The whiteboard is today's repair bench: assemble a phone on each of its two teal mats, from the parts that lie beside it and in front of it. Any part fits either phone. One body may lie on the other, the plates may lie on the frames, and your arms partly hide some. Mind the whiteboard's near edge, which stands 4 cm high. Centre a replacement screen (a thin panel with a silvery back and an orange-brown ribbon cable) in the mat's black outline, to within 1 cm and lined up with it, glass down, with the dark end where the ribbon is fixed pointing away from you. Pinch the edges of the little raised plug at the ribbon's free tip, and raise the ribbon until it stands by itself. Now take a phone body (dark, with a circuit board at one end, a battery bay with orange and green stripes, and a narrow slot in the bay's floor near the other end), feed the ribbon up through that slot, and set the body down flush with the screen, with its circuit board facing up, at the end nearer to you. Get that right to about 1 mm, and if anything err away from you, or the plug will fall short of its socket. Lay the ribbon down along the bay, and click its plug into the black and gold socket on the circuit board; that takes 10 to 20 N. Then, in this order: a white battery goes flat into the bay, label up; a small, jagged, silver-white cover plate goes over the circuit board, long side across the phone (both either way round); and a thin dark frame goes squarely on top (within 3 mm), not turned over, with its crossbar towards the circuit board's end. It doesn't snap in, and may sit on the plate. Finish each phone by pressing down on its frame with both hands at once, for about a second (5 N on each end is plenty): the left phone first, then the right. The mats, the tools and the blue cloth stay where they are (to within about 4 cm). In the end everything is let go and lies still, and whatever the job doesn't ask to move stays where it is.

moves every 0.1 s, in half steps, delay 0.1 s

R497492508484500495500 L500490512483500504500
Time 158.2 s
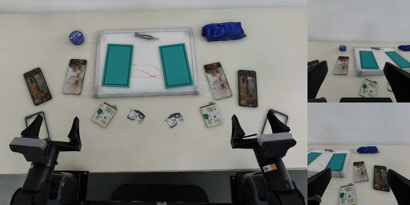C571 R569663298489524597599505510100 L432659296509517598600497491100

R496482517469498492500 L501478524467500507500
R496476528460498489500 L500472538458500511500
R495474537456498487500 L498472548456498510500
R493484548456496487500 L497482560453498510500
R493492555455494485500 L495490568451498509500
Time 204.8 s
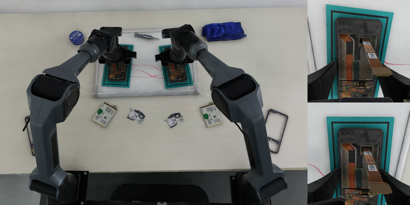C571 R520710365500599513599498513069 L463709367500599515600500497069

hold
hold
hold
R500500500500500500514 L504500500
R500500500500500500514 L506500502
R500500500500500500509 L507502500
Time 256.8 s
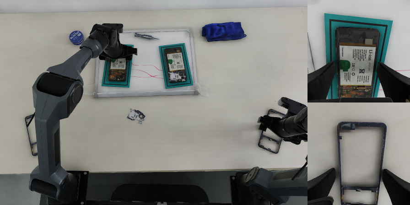C571 R607714296503600507592500460084 L463709370500599512600501497073

R500500500500502500476 L505444482
R500500500500502500488 L505434477
R500500500500500500488 L514450452496506502500
R500500500500500500488 L522470429496512502500
L522488431493514503500
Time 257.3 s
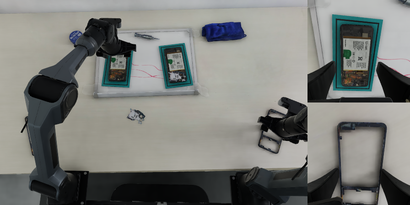C571 R607714296504600507591500459073 L464698366500599513600500496073

R500494500 L523500430496516502500
R500486500 L525504428497518501500
R500482500 L526506426497518501500
R496454502 L529504424497518501513
R496426507 L532504421498520499513
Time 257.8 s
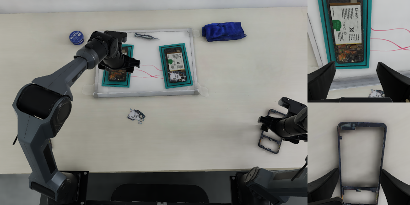C571 R607713296503600507591500459073 L467697351500600509599502486077

R495416508 L529504424498518499506
R477430518499496497490 L529506421498520499500
R460448529498492499490 L528506418498520499500
R455460533498490499490 L528506423497518501500
R448470540501490498490 L527506425497518501500
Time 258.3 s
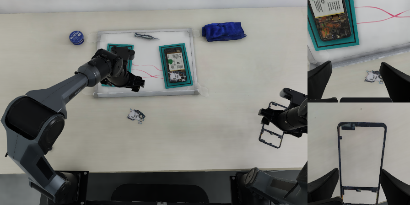C571 R603701299503600507592500460073 L472697336501600507597501475085

R442480546501488498490 L527506425497518501500
R436484552501488498490 L526506422498518499500
R458488537501492498490 L520506446500512500500
R457494534499492497490 L520506446500512500500
R449494539498490499490 L521506440498514499500
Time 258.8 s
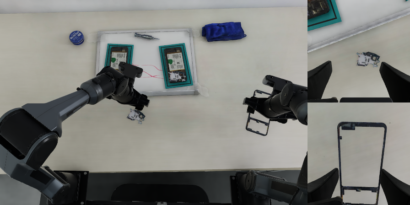C571 R590698309503600509595500468073 L476697321501600505593501463085

R438494548498486499490 L523506427497516501500
R459494535498490499490 L517506447497510501500
R459494535499490497490 L511506471
R451494540499490497490 L504504490
R438494548499488497490 L503504495
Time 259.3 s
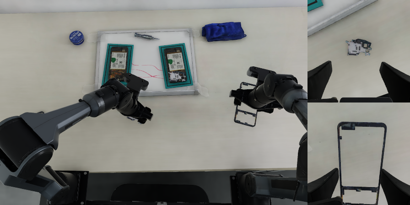C571 R579698317502600508597500475073 L479697310501600504589501455085

R457494534498492499490 L503504495
R457494534498490499490 L503506495
R451494540498490499490 L502504497
R438492548499488497490 L501504498
R456492536499490497490
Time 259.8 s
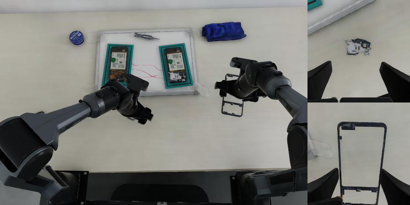C571 R568698326501600508598500482073 L480697310501600504589501455085

R456494536499490497490
R451494540499488497490
R440494550499488497490
R457492534501490498490
R457492534499490497490
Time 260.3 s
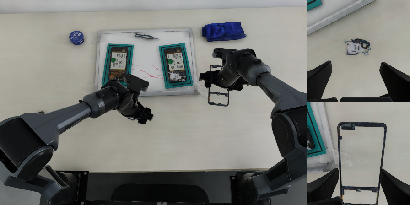C571 R556698335501600509600500490073 L480697310501600504590501455085

R451492540499490497490
R440492550499488497490
R457492534499490497490
R457492534499490497490
R449492539499488497490
